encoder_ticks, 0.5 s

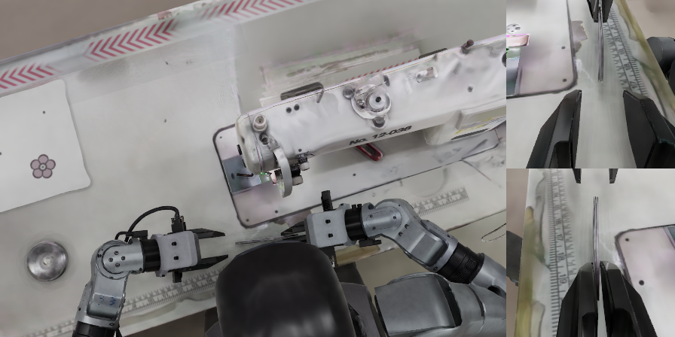R joints 7 -50 16 -44 14 16 50, 124 -40 44, 10 87 -49, 99 -12 -1, 4. L joints 0 60 -8 -29 -26 7 -70, 137 71 50, -13 -88 -45, -99 14 1, 29. Camera 111 23 901, 16 -4 -99, -27 -96 0
2127,1481,2230,1549,2206,2229,2621,4,2051,2733,1962,1722,1748,2126,1256,29

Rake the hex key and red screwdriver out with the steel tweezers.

2127,1481,2230,1550,2207,2229,2621,0,2021,2707,1906,1698,1779,2164,1294,26
